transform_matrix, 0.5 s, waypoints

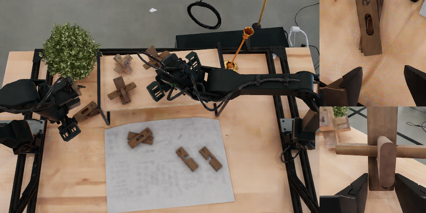R 196 4 186, 65 49 -58, 63 -77 5, 28. L 69 313 88, 8 -12 -99, -83 -56 1, 45. Camera -201 26 926, 35 -2 -94, -2 -100 1
right matrix: 0.425 0.633 0.647 0.196 0.401 -0.773 0.492 0.004 0.812 0.050 -0.582 0.186; gripper: 0.028
left matrix: 0.551 -0.831 0.076 0.069 -0.822 -0.556 -0.123 0.313 0.144 0.006 -0.990 0.088; gripper: 0.045

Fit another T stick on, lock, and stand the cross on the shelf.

right matrix: 0.442 0.600 0.667 0.203 0.384 -0.799 0.464 0.006 0.811 0.051 -0.583 0.181; gripper: 0.000
left matrix: 0.602 -0.795 0.072 0.077 -0.789 -0.606 -0.101 0.318 0.124 0.004 -0.992 0.082; gripper: 0.046
